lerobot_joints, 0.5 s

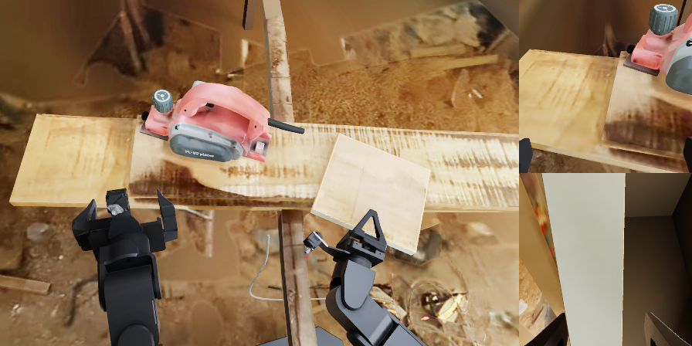R joints 12 9 27 -97 87 -9 65, 338 -215 32, 79 -61 0, -1 -2 100, 49. L joints -1 -6 1 113 5 0 -42, 446 224 110, 93 -2 -36, -3 -100 -3, 99. Camera 170 155 694, 42 -24 -87, -28 -95 13
{"right_j1.pos": 12.1, "right_j2.pos": 8.8, "right_j3.pos": 26.9, "right_j4.pos": -97.4, "right_j5.pos": 87.4, "right_j6.pos": -8.5, "right_j7.pos": 65.2, "right_grip.pos": 49, "left_j1.pos": -1.4, "left_j2.pos": -6.2, "left_j3.pos": 0.5, "left_j4.pos": 112.8, "left_j5.pos": 4.6, "left_j6.pos": 0.0, "left_j7.pos": -42.1, "left_grip.pos": 99}

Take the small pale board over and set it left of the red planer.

{"right_j1.pos": 11.8, "right_j2.pos": 9.1, "right_j3.pos": 26.5, "right_j4.pos": -97.4, "right_j5.pos": 87.1, "right_j6.pos": -7.6, "right_j7.pos": 65.1, "right_grip.pos": 0, "left_j1.pos": -1.3, "left_j2.pos": -6.3, "left_j3.pos": 0.5, "left_j4.pos": 113.2, "left_j5.pos": 4.7, "left_j6.pos": 0.0, "left_j7.pos": -42.5, "left_grip.pos": 99}
